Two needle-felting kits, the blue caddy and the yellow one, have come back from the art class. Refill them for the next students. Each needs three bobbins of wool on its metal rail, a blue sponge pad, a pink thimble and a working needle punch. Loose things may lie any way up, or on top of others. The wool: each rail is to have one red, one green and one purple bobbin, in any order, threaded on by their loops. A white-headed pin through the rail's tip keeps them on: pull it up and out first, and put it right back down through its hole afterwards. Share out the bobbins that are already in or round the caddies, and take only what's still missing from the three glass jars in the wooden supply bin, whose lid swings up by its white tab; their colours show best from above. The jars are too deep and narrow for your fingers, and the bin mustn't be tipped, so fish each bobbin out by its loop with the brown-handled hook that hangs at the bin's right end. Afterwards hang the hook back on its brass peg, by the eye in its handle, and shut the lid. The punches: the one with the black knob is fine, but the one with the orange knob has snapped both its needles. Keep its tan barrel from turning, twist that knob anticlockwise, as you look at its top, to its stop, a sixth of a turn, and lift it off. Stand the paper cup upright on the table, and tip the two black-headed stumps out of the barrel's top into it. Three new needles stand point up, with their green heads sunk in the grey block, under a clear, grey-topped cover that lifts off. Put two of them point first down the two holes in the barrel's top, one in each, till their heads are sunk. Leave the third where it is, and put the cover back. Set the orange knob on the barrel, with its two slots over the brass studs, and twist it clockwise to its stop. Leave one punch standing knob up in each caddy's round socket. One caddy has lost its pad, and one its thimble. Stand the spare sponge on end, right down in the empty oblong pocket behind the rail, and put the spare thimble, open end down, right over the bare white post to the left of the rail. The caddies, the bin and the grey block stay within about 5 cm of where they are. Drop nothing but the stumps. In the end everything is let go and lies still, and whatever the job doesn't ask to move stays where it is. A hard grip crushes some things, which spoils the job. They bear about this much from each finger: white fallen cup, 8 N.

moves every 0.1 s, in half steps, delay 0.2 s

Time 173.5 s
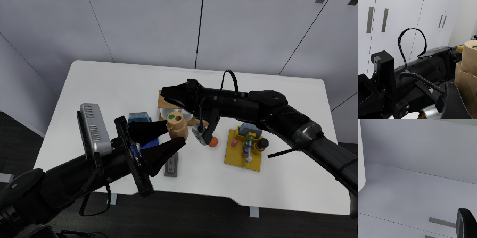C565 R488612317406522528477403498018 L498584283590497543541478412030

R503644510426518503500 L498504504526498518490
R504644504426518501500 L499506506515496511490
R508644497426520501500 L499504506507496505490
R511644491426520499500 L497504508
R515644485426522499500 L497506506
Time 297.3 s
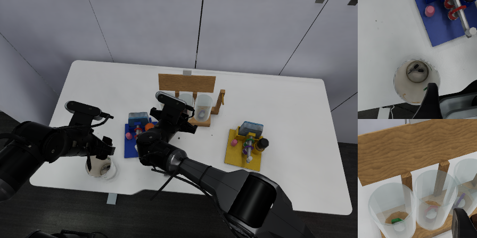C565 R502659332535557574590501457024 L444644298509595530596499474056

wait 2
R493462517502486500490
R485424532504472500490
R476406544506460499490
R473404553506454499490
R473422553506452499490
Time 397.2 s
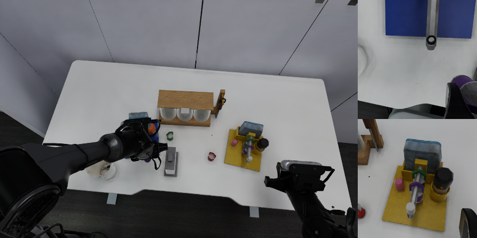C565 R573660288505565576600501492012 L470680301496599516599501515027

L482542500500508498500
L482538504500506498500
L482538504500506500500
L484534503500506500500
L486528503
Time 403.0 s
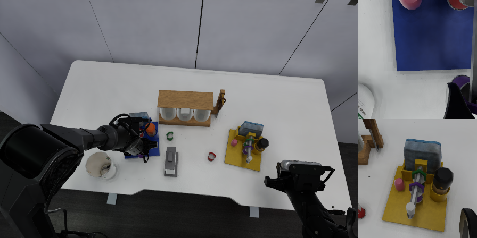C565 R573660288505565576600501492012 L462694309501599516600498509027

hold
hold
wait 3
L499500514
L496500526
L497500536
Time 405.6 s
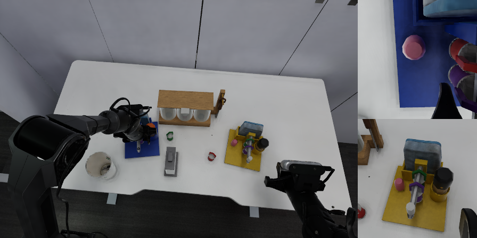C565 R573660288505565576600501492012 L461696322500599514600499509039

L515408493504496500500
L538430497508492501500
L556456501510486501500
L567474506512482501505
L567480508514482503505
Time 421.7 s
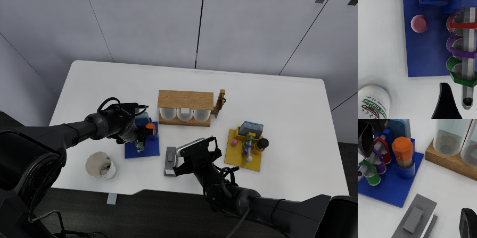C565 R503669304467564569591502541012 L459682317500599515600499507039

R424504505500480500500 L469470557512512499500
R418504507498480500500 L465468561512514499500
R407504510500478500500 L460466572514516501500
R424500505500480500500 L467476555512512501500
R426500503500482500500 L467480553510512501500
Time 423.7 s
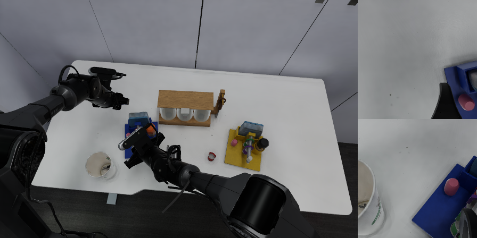C565 R461680312447565554573502569013 L441671344504595531599500488039

R488494499
R488488501
R488484503
R488484503
R490484503
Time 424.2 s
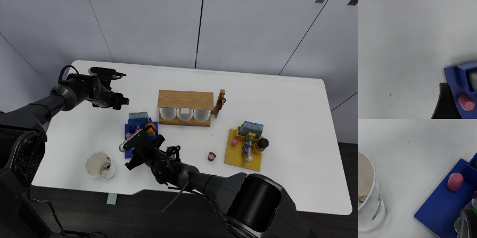C565 R461683311447566553572503569013 L441671344504595531599500488039

R490484501
R490486501
R490486501
R490484501
R490486501
R490486501
R490486501
R490486501
R490486501
R490486501
R490486501
R490486501
R490486501
R490486501
R490486501
R492488501
R492488501
R492488501
R492488501
R492488501
R492488501
R492488501
R492490499
R494492499
R496494498
R498494500
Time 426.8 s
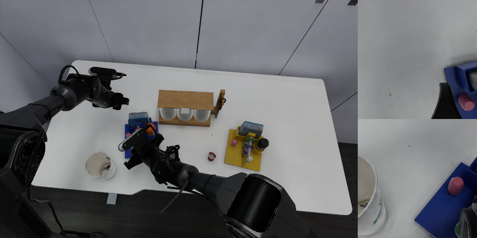C565 R460682312446565553572503569013 L441671344504595531599500488039

R498494500
R498494502
R500494502
R500494502
R500494502
R500494502
R500494502
R500494502
R500494502
R500494502
R500494502
R500494502
R500496502
R502496502
R500496502
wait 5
R502502502
R504506500
R504510500
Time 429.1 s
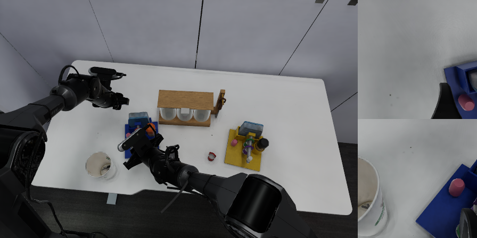C565 R460681312446565554572503569013 L441671344504595531599500488039

R506516497500500496500
R508520497
R508524497
R508528497
R508532497
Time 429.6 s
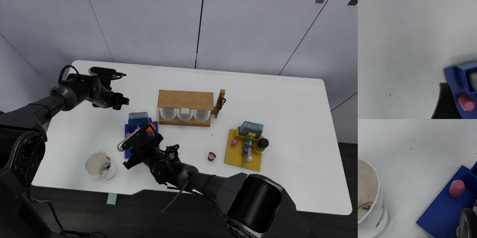C565 R460681312445564554572503569013 L441671344504595531599500488039

R506536497
R506536497
R506532499
R504534498500500500500
R504540498
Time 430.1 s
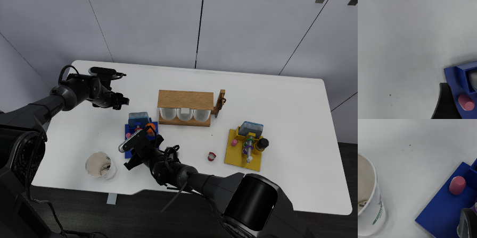C565 R460683312445564554572503569013 L441671344504595531599500488039

R506542495
R507538493
R509534493
R509530493497498494500
R509528493
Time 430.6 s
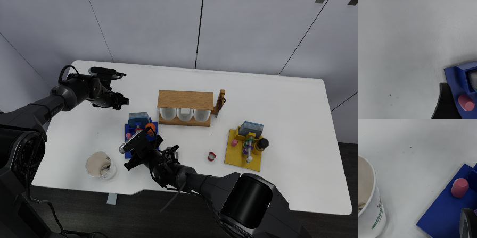C565 R459685312444562555572504569013 L441671344504595531599500488039

R509528493
R510526495
R510526495
R510524495
R510524495
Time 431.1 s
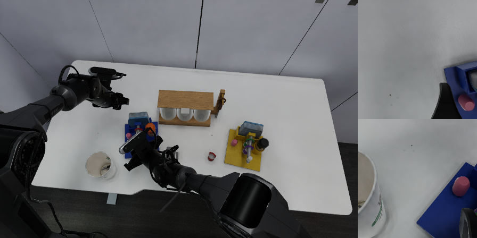C565 R459686312444562555572503570013 L441671344504595531599500488039

R510524495
R510524495
R510526495
R510524495
R510524495
R510524495
R510524495
R510524495
R510524495
R510524495
R510524495
R510520495
R508518495
R508516497
R508516497
R508516497
R508504497 L495498486496514496500
R508494497 L491494473491528491500
R506484497 L488492461487538489500
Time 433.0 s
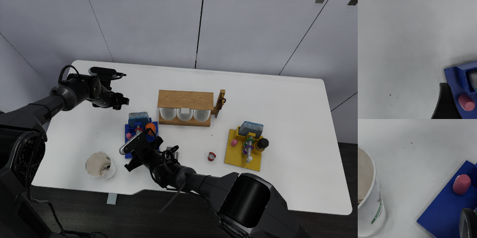C565 R459687312444563554571503570013 L441671344505595531599499487039

R506474497 L482492451485540487500
R504466498 L483494447483542487500
R504464498 L485494445483542487500
R502474496 L489494443483542487500
R502486496 L491494445483544487500
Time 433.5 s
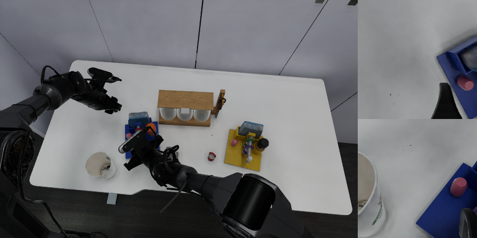C565 R459683312445564554572502569013 L439670339519595523592490463039

R506498495 L493496444483544487500
R508504497 L495498446483544486500
R508502497 L501506444483542486500
R504498498 L505514441483542486500
R502496498 L513524439481544486500
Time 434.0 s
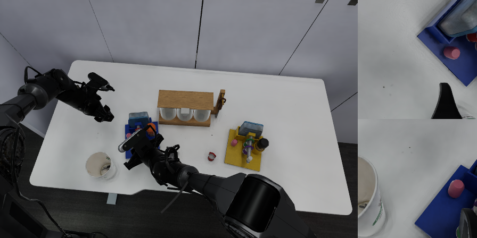C565 R460682312445564554572502570013 L438669331531595507576480439039

R502496498 L518530436481544486500
R502496498 L518532438481540486500
R502496498 L517528442483536486500
R502496498 L515526446483530487500
R502496498 L510518457485520491500
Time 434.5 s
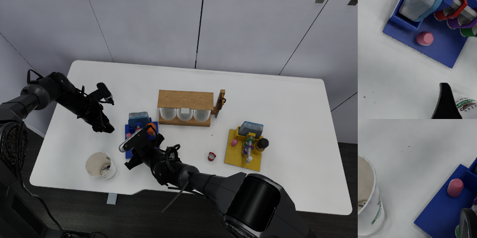C565 R460682312445564554572502570013 L440673322538592490554469422039

R502496498 L510514459485516493500
R500496498 L511512461487514493500
R500496498 L512514459485516493500
L510514459485516493500
L510514459485516493500
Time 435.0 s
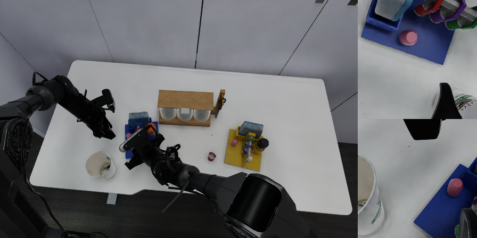C565 R461682312445564554572502570013 L441676318540590482543465417039

L511512461487516493500
L509510463487514493500
L507506465488510495500
L505504469488506497500
L503504472488504497500
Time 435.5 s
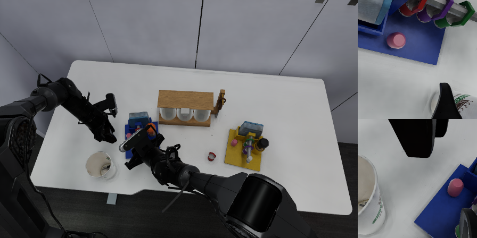C565 R461681312445564554571502570013 L442678316540589477535462414039

L504504474490504497500
L504502474490504497500
L502502474490502497500
L502502476490502497500
L502502476490502497500
L502502476490502497500
L502502476490502497500
L502502476490502497500
L502502480492502499500
L501500488
L499500494
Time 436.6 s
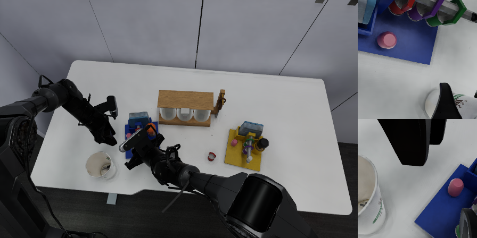C565 R461681312445564554571502570013 L443678313541587473533459415039

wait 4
R500504500
R500506500500500498500
R502508500
R502510498
R502512498498498498500
R502516498
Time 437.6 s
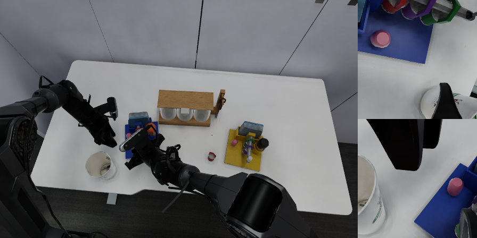C565 R461682312446564554572503569013 L443678312541587472533457416039

R502514498
R502514498
R502514498
R502514498
R502514498
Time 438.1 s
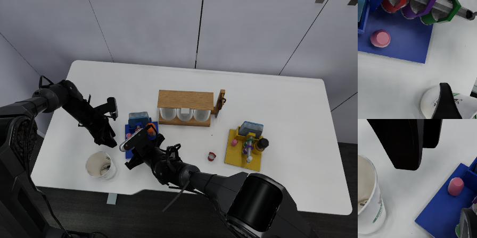C565 R461682312445564553572503570013 L443678312541587472533457416039

R502514498
R502514498
R502514498
R502514498
R502514498
R502514498
R502514498
R502514498
R502514498
R502514498
R502514498
R502514498
R502514498
R502510498
R500506498
hold
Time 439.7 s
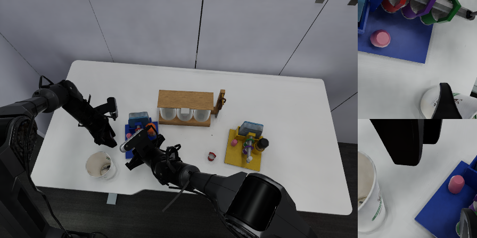C565 R461683312446565553571503570013 L443678312541587472533457416039

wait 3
R500504500
R498508502
R498512502
R498512502
R498514502
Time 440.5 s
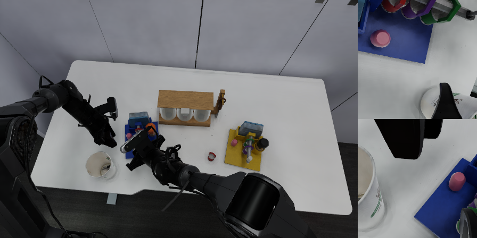C565 R461684311446566552571502570013 L443678312541587472533457416039

R498516504
R496514502
R496514502
R496514502
R498510504
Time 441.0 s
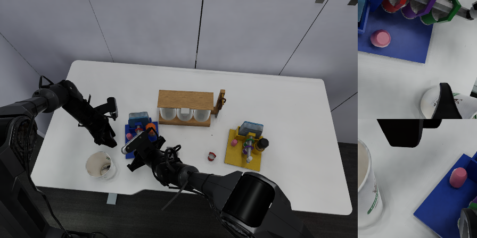C565 R461687311446566552571502571013 L443678312541587472533457416039

R498506504
R498502502
R498502502
R498502502
R498502502
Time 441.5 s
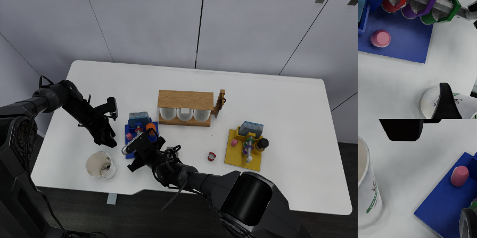C565 R461689311446566552571503571013 L443678312541587472533457416039

R498504502
R498502504
R498502504
R498502502
R498502502
R498502502
R498502502
R498502502
R498502502
R500502502
R500502504
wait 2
R500502502500500500523
R498502502500500500523
R498500500500500500514
R496490502
R496484504
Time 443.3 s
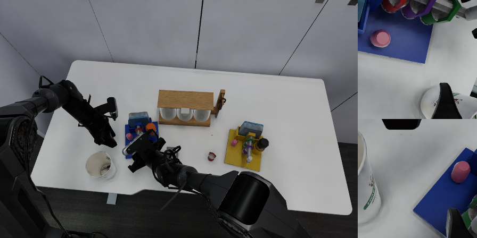C565 R461691311446567552571502571034 L443678312541587472533457416039

R496484504
R496484504
R496484504
R496484504
R505464493
R516444480
R532430475
R542430476500502500500
R551444503496504498500
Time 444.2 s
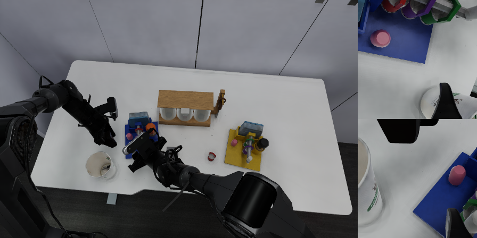C565 R463685311446566553571503570034 L443678312541587472533457416039

R557460531492508499500
R563472549488510499500
R569480552486510499500
R571482548486510497500
R568482544486510497500
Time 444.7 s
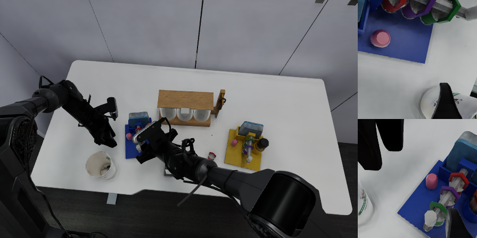C565 R473674315448566553575506565034 L443678312541587472533457416039

R570480540488510497500
R572478538490510497500
R572476538490510497500
R575478533489510495500 L530496495504500498500
R577482529488510495500 L560492493508498497500
